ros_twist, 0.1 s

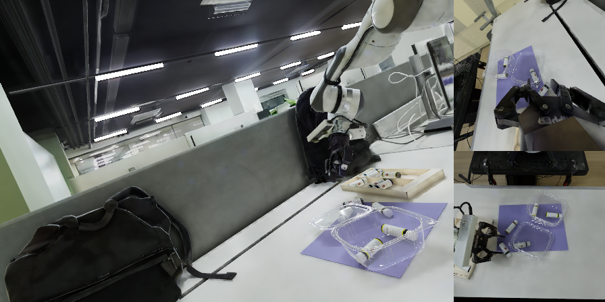R 635 -131 116, -15 72 -67, 91 -16 -38, 56. Camera 70 576 393, 86 -51 -6, -49 -79 -37

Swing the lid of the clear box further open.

twist: {linear: {x: 0.013, y: 0.113, z: -0.043}, angular: {x: 0.19, y: 0.49, z: -0.42}}
gripper: {position: 0.057}
